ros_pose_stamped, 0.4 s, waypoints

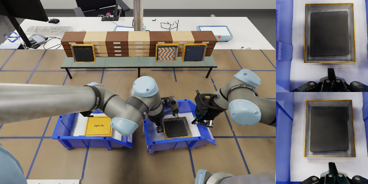R 349 -269 87, -4 34 -94, 99 11 -1, 0. L 331 -106 88, 2 -28 -96, -99 -11 1, 0. Camera 0 0 759, 62 0 -78, 0 -100 0
right_pose: {position: {x: 0.3493, y: -0.2692, z: 0.0868}, orientation: {x: -0.657, y: -0.734, z: -0.113, w: 0.131}}
right_gripper: {position: 0.0000}
left_pose: {position: {x: 0.3308, y: -0.1061, z: 0.0877}, orientation: {x: 0.738, y: -0.660, z: 0.102, w: 0.095}}
left_gripper: {position: 0.0000}

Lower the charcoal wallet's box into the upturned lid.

right_pose: {position: {x: 0.3484, y: -0.2693, z: 0.0739}, orientation: {x: -0.655, y: -0.736, z: -0.114, w: 0.130}}
left_pose: {position: {x: 0.3310, y: -0.1052, z: 0.0750}, orientation: {x: 0.737, y: -0.661, z: 0.103, w: 0.094}}
